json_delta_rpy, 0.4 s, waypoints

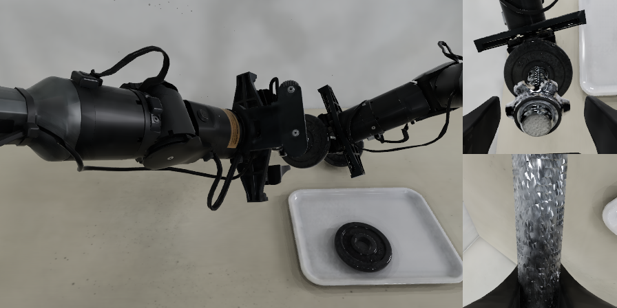R 447 -146 114, 17 78 -61, -79 -25 -55, 22. L 364 -80 196, 58 -59 -56, -72 -5 -69, 75. Camera 7 -10 487, 75 0 -66, -2 -100 -2

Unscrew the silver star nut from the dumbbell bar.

{"right": {"position": {"x": -0.1, "y": -0.4, "z": 0.0}, "rotation": {"roll": 0.1, "pitch": 0.1, "yaw": -0.4}, "grip": 0.00}, "left": {"position": {"x": 2.0, "y": -0.5, "z": 1.2}, "rotation": {"roll": 99.1, "pitch": 3.2, "yaw": -94.6}}}
